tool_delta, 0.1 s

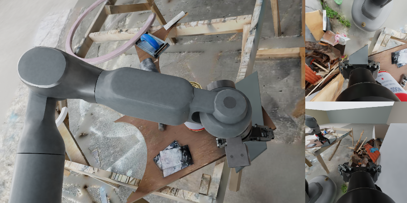R 374 563 -122, 4 59 81, 100 1 -6, 101. L -63 701 328, 1 98 22, -100 -1 5, 97. Camera 706, -38 71 59, 89 46 0

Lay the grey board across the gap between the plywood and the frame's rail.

L495498481501500500459
